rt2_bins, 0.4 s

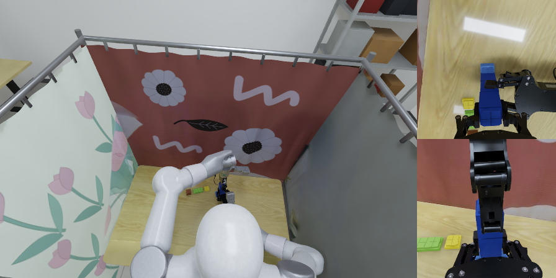R 484 -4 82, 93 32 -18, 32 -95 0, 31. L 493 -2 130, 0 0 -100, -95 -32 1, 31. Camera -62 60 1230, 63 4 -77, 10 -99 3

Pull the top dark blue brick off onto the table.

0 128 128 128 128 128 128 185 128 128 132 128 128 127 184
